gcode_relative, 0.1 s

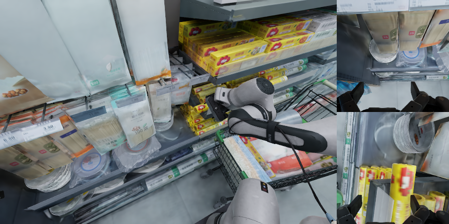R 478 -517 269, 54 8 -84, 83 13 55, 89. L 353 352 407, 50 -1 -86, -2 -100 0, 89. Camera 68 -83 856, 62 -27 -74, -41 -91 -1

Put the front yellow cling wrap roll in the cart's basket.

T1 G91 G1 X-1.0 Y9.9 Z2.3 A0.4 B-0.3 C-2.1 S89.2
